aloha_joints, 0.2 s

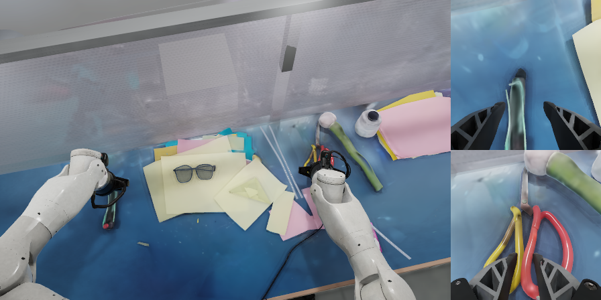R joints -58 -53 51 -76 70 37 -33, 591 -292 14, 67 -7 -74, -10 -99 0, 21. L joints -7 -27 27 -82 -126 54 30, 469 387 81, 19 1 -98, 2 -100 -1, 46. Camera 39 -9 1200, 46 3 -89, 2 -100 -2
[-0.114, -0.464, 0.468, -1.430, -2.193, 0.935, 0.516, 0.56, -1.007, -0.920, 0.891, -1.321, 1.217, 0.647, -0.568, 0.25]

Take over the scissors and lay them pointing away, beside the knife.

[-0.134, -0.500, 0.460, -1.554, -2.366, 0.807, 0.722, 0.57, -1.007, -0.920, 0.891, -1.321, 1.217, 0.647, -0.568, 0.00]
